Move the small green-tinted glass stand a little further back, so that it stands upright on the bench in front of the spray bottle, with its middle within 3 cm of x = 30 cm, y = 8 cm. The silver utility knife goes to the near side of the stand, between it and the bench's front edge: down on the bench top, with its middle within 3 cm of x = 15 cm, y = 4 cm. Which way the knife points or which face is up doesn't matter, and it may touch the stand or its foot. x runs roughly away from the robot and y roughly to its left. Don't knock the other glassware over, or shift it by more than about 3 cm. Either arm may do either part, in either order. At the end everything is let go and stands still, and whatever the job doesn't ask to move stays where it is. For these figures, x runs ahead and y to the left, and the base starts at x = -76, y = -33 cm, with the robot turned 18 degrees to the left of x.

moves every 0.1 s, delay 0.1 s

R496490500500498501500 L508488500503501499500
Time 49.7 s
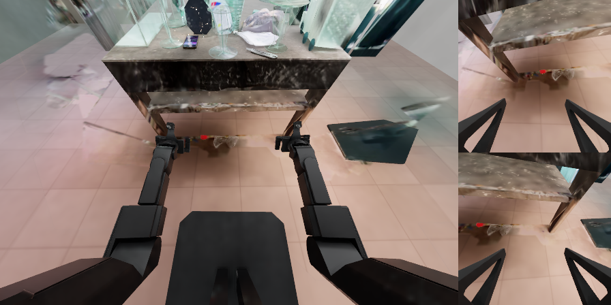C559 R574630349509553584599487497099e578606231 L434634348491557582599516500100e430606231

R494479499500496501500 L515476501505501498500
R490462501502493502495 L528459500509502497500
R490452501503491502495 L538452498510504496500
R491447502504490501494 L541449497511504496500
R489446503505490501500 L539447499512504497500
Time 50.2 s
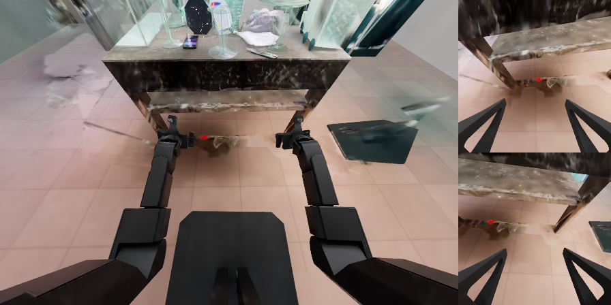C559 R568620347498557582599491509094e581605232 L444618349496548588599512498100e433607231

R489447503505491501494 L539447498511504497500
R488448501504491502500 L539447498511504496500
R488448501503490502494 L538445499512504496500
R489448501504490501500 L538444500512504496500
R491448502504491501494 L537441502513503496500
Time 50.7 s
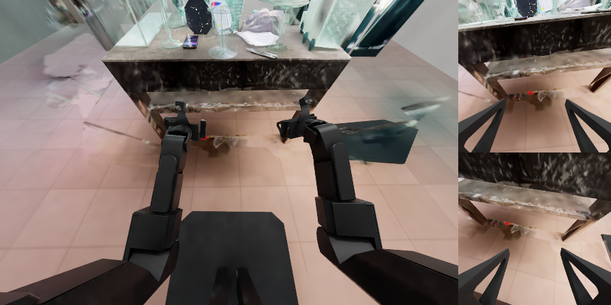C559 R561599347481555581596496526085e586603238 L462596347504533594599508493100e442608232

R489450500503491502500 L537438503514503496500
R489449501504491502494 L539439502513504495500e512497526
R489450500504491501500 L538441501512504496500e508496529
R490451500503491501495 L538440501513505497500
R488451499503490502500 L536440501513504496500
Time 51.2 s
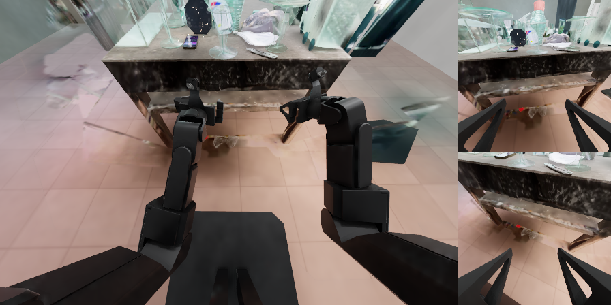C559 R553576347463553576590500543075e591597250 L481568347511513599599503488100e450608242

R489457499503492501495 L534447500511504496500
R491463499503493500500e520480522 L529453500510503496500e504491532
R494479499502496500500e518485511 L515471500506501498500e495493523
R502491499502499498500 L508485500504502502500
R500498498 L497497500
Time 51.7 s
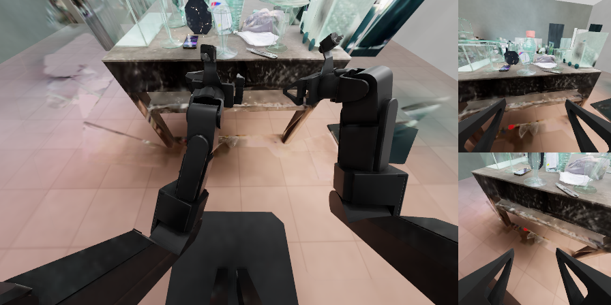C559 R550562347455550574586500552070e596591259 L493552347516501599599499484100e455605252

R499499498 L496498501
R500500498 L496498501
R499500498 L496498501
R500500498 L497498501
L498497500
L499497500
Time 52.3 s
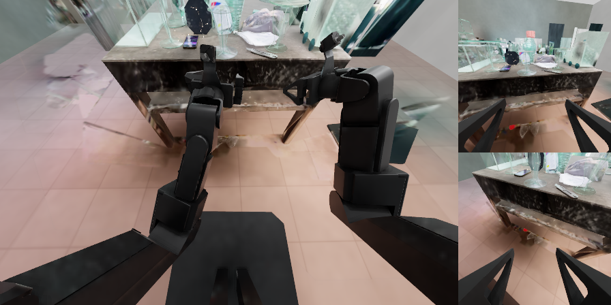C559 R550562347455550574585500552070e596591259 L493552347516501599599500484100e454605252

L499497500
L500498501
hold
hold
hold
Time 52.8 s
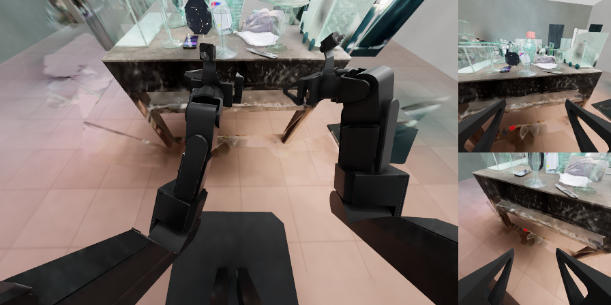C559 R550562347455550574585500552070e596591259 L493551347516500599599500484100e454605254

hold
B505500501
B510500501
B515500501
B519500500
B520500500
B521500501
B521500501
B521500500
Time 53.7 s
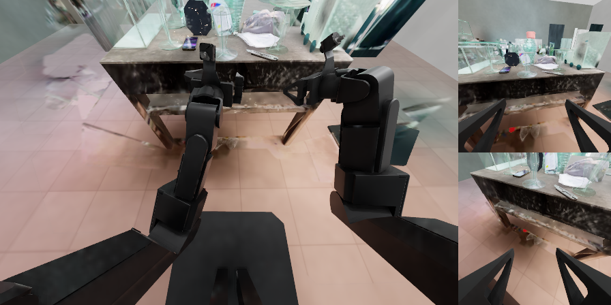C560 R552565346455550574586500552070e598595257 L495555346516500599599500484100e456609252

B521500501
B521500501
B521500501
B521500501
B521500501
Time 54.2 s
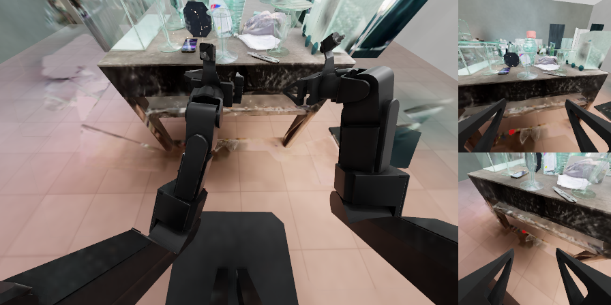C559 R550565349454550574585500553070e597595261 L493555349515500599599500485100e455608255

B520500501
B520500501
B520500501
B521500501
B521500501
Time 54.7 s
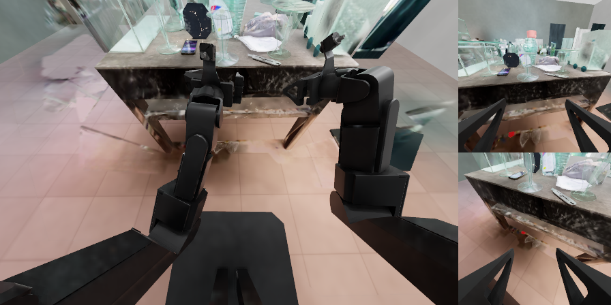C559 R550563348455550574585500552070e596592260 L493552349516500599599500484100e455606255

B521500501
B521500501
B521500501
B521500501
B521500501
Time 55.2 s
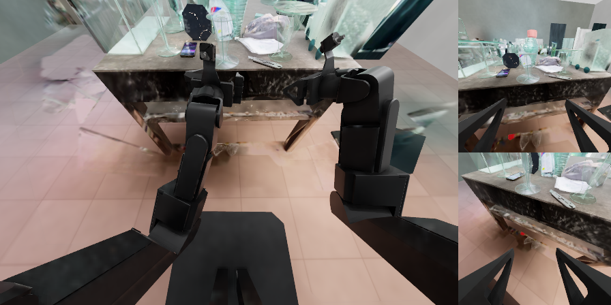C561 R553563344456550575586500551070e598592255 L496552345517500599599500483100e456606251

B521500501
B521500501
B521500501
B521500501
B520500501
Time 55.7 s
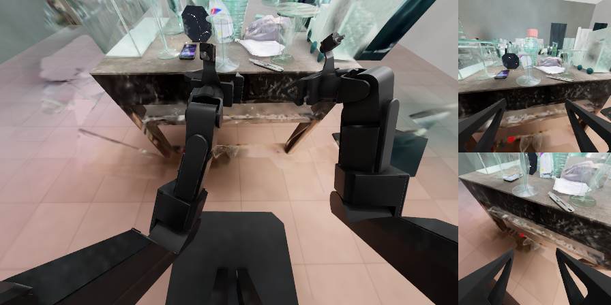C560 R553560345455550574586500552070e599589256 L496549346516500599599500484100e457603251

B520500501
B520500501
B521500501
B521500501
B521500500
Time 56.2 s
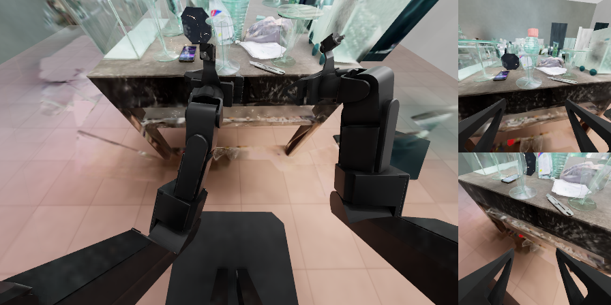C560 R550562347454550574585500553070e598592259 L493552347515500599599500485100e456605252

B521500501
B521500501
B521500501
B521500501
B521500501
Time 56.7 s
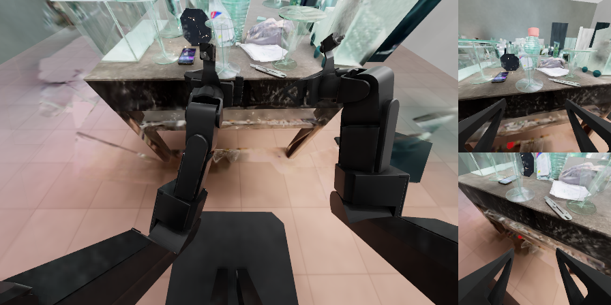C559 R549561352455550574585500553070e596591264 L492551352515500599599500485100e454605258

B521500501
B521500501
B520500501
B520500501
B520500501
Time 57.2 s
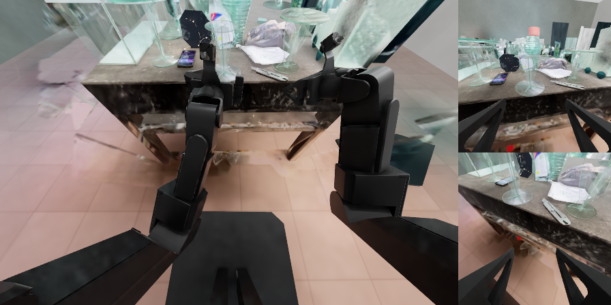C559 R550562349454550573585500553070e597591262 L493551349515500599599500485100e456605254

B521500501
B521500500
B521500501
B521500501
B521500501
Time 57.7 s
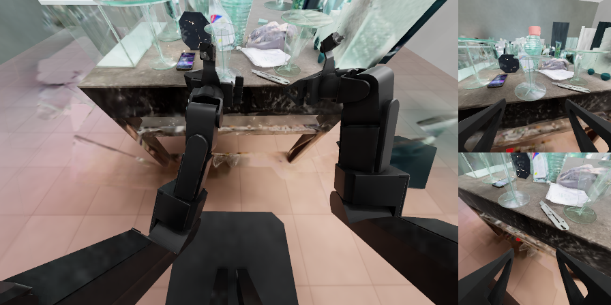C559 R551562348455550574585500552070e597592260 L494552349516500599599500484100e455606255

B521500501
B521501501
B521501501
B521501501
B521501501
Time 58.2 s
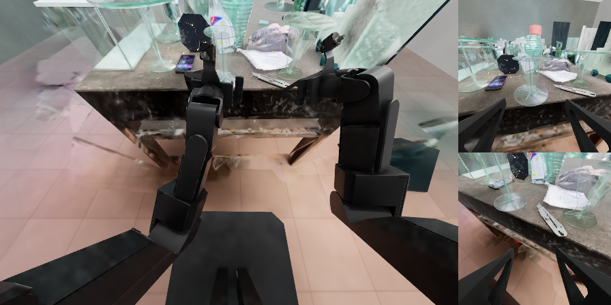C560 R552556347455550574585500552070e599586259 L495546347515500599599500485100e457600252

B521501501
B520501501
B520501501
B520501501
B521501501
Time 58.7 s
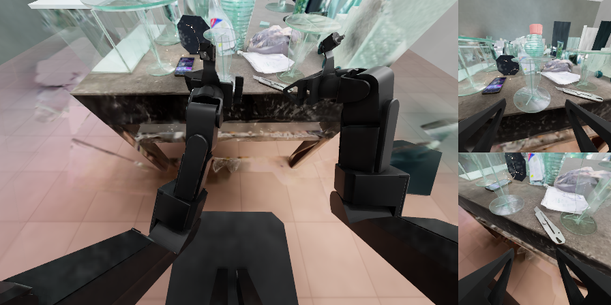C560 R551563348455550574585500552070e597592259 L494552348515500599599500485100e456606253

B521501501
B521500501
B521500501
B516501500
B511501500
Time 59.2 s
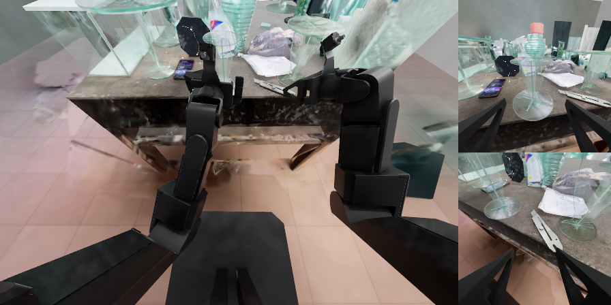C559 R551562348455550574585500552070e598591259 L494551348515500599599500485100e456605253

B506501500
hold
hold
hold
R500503503499495499500
R501506507499490499500
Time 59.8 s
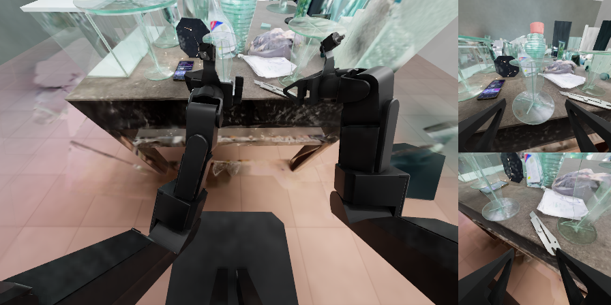C559 R549563348452550572584500555070e598591261 L493552349515500599599500485100e455606254

R507511515498487497500
R509513518497485497500e532471512
R509511515497492498500e526475509
R511512513497494497495
R502509510498490499495
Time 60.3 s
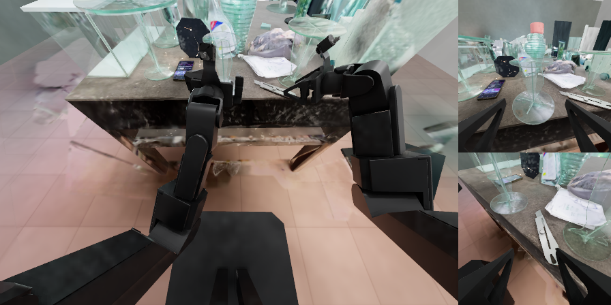C559 R550566353439552559569499572069e608582265 L493552349515500599599500485100e455606254

R504509513498491499500
R508506512498494499500
R507508510498495499500
R504507509498494499500
R504506509498494499500
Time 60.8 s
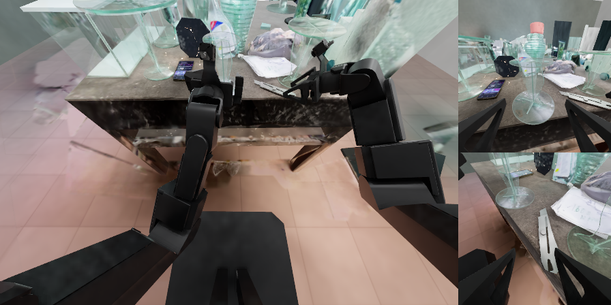C559 R550569356431554548556499583065e611577269 L493552349515500599599500485100e455606254

R505505509499495499500
R505503506
R504502504
R502500502
R501499501
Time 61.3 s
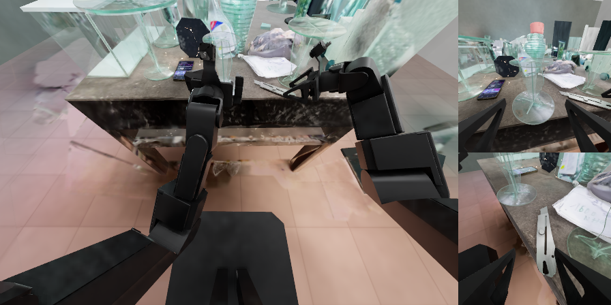C559 R551571358428555543551500586065e611574272 L493552349515500599599500485100e455606254

R502499501
R501499501
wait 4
R502501502
R504503504
R506504505
R507504505
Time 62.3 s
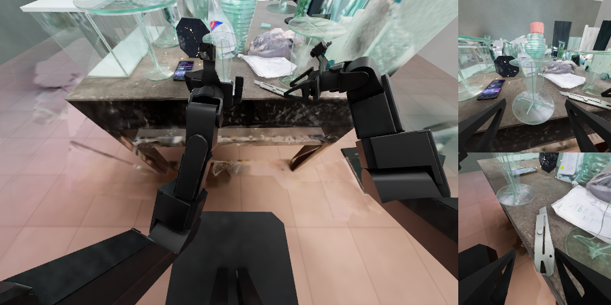C559 R552571359428554543551500586065e611574273 L493552349515500599599500485100e455606254

R507504505
R507504506
R507504506
R507504505
R505506503
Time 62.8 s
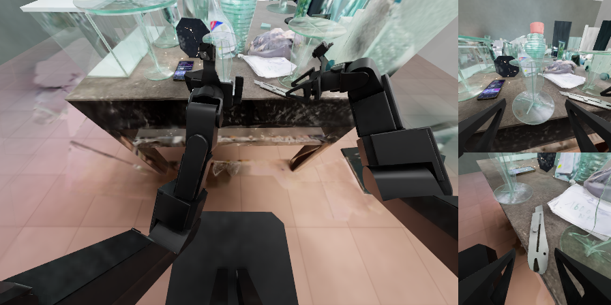C559 R554572361427554543551500586065e611573274 L493552349515500599599500485100e455606254

R502509502
R501510500
R500511499
R500512499
R499515499
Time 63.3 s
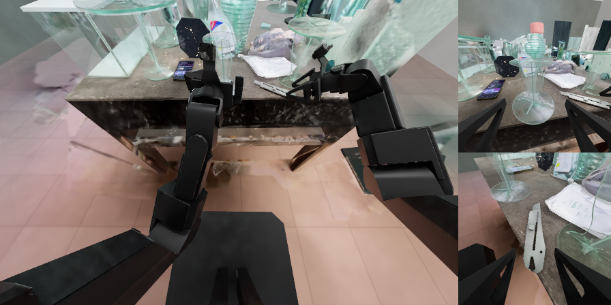C559 R555574362428554543551499586065e612573273 L493552349515500599599500485100e455606254

R499515499
R499514498
R498513498
R498514499
R500500500500500500500
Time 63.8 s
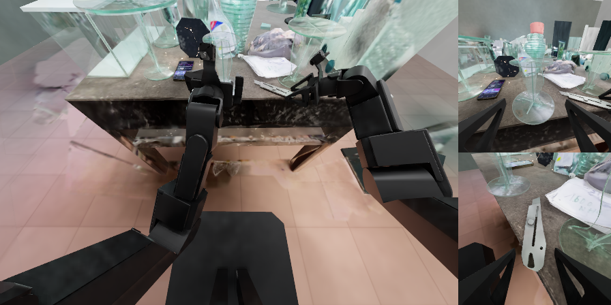C559 R556578362428554544551498586065e612573273 L493552349515500599599500485100e455606254

R500500500
hold
R498501500
R498502500
R498502500501500500491
R499501500501500500491
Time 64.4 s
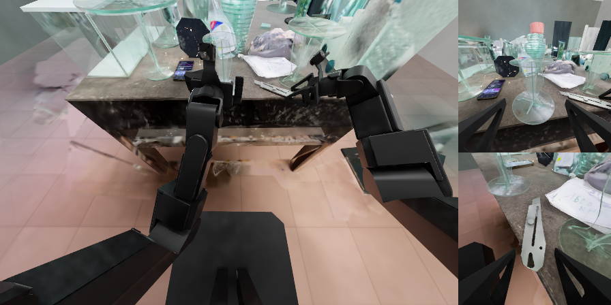C559 R556578362428555544551498586063e612573273 L493552349515500599599500485100e455606254

R499501500500500500482
R497501499500499501482
R497501499500499501482
R499502500500500500482
R499502499500500500482
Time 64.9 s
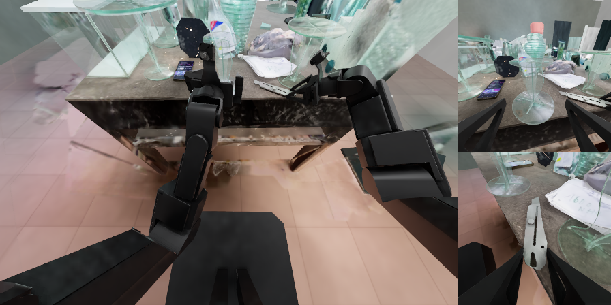C559 R556578362428554544551497586038e611574273 L493552349515500599599500485100e455606254

R499501499500500500491
R499501499500500500491
R499501499500500500491
hold
hold
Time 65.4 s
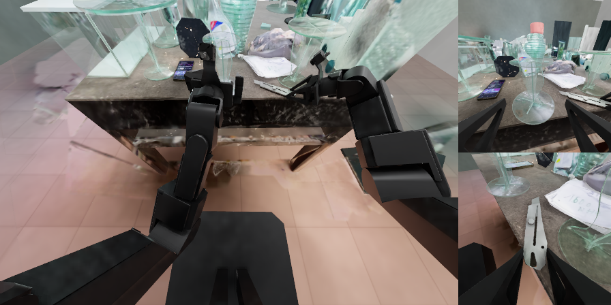C559 R556577362428554544551498586038e611574273 L493552349515500599599500485100e455606254

hold
R499494497 L500501509
R499488494 L501503518
R500482492 L501506530499498500500
R502478492 L501509537498498499500e491488529
R503481495 L503509540497499499500e488485533
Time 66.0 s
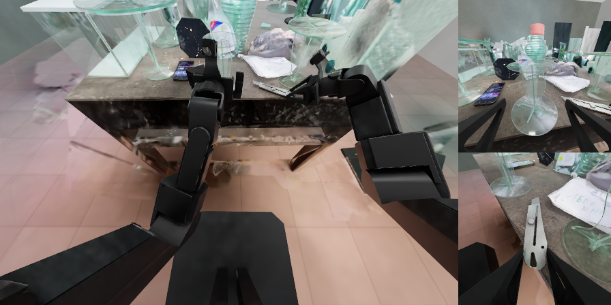C559 R554575360428555543551500586038e611574272 L492552358512499599599497488100e455604260

R506487498 L506506537499501503500
R506492500 L503507523
R506492500 L502509519
R506492500 L501506519e491490517
R506492500 L501503521e490487520
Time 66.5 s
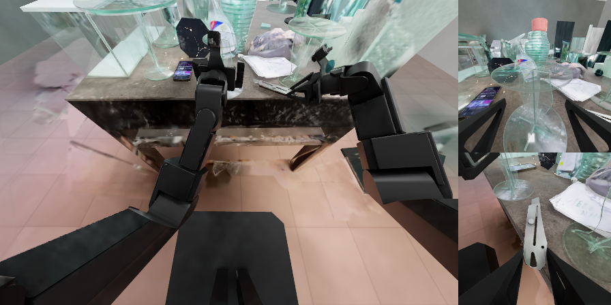C559 R554574359428555543551499586038e612574272 L494553370512499599599498488100e453599270

R504494501 L501503517
R502495500 L502507513
R501496501 L503507511
R501497501 L503504510e493492511
R500497501 L502502509e492491511
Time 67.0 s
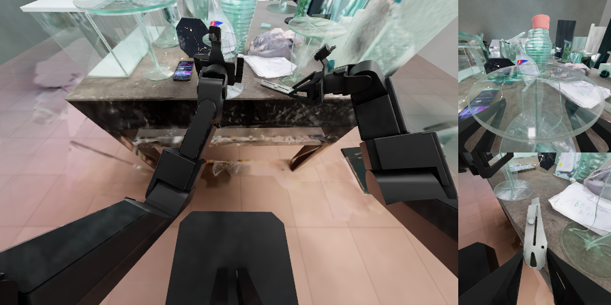C559 R556573359428555543551498586038e613573271 L494553375512499599599499488100e451595275

R501497501 L502502509
R500498501 L500505509
L501505506
L501504504
L501503502e495497504
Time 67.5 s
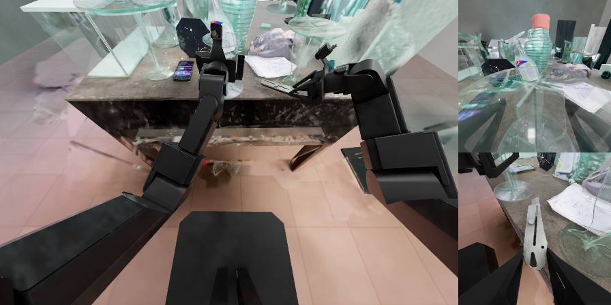C559 R556572359428554544551498586038e613573271 L494553378512499599599500488100e449593278

L501503502e495497503
L500502501
L499503501
L499503501
L499503501
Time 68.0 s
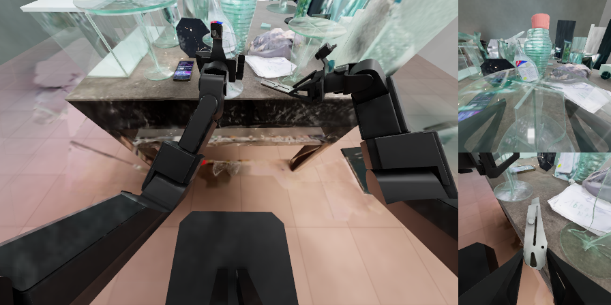C559 R556572359428554544551498586038e613573271 L495553379513499599599500487100e448593279

hold
hold
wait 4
L500499500500500500493
L500499500500500500493
L500499500500500500486
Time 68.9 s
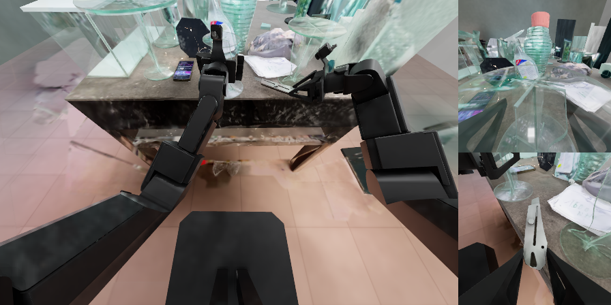C559 R556572359428554544551498586038e613573271 L495554379513500599599500487095e448593279

L500500500500500500486
L500500500500500500486
L500500500500500500486
L500500500500500500486
L500500500500499500486
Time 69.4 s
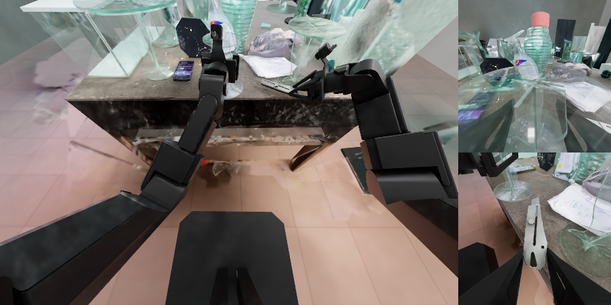C559 R556572359428554544551498586038e613573271 L495554379513500599599500487068e448592279

L500500500500500500486
L500500500500500500493
L500500500500500500493
L500493501500500500493
L500486503
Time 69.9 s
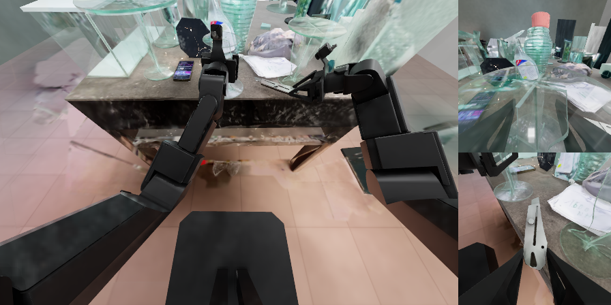C559 R556572359428554544551498586038e613573271 L495554379513500599599500487067e448591280

L498481513
L496476521
L495479530
L492481536503499498490
L492486529e497479521
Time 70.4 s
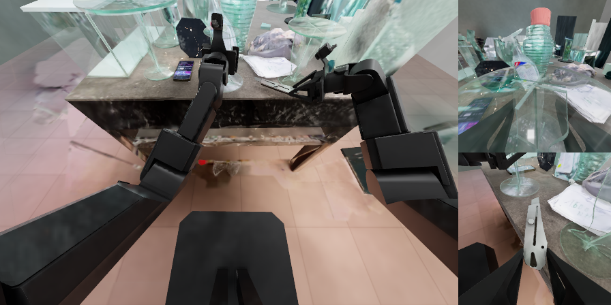C559 R556572359428554544551498586038e613573271 L494551390513502599599501487067e448586287

L493488529e497479520
L495486531503499501490
L494487528
L496488524
L497488521503500498490
